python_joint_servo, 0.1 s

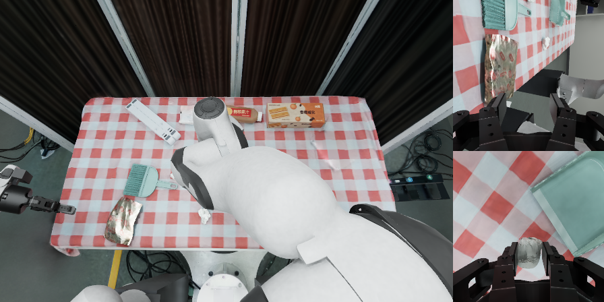R joints 39 16 -11 -129 5 143 29, 472 -3 93, -2 -1 -100, -77 -64 3, 26. L joints 58 21 -7 -125 -25 88 26, 294 435 142, -13 -88 -46, -6 -46 89, 48. Camera 181 -47 886, 39 1 -92, 2 -100 -1
right.servo_j([0.688, 0.275, -0.200, -2.259, 0.091, 2.502, 0.507])
right.gripper.move(0.026)
left.servo_j([1.014, 0.361, -0.114, -2.175, -0.436, 1.528, 0.462])
left.gripper.move(0.048)

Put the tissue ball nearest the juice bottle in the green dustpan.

right.servo_j([0.619, 0.089, -0.198, -2.532, 0.034, 2.622, 0.103])
right.gripper.move(0.016)
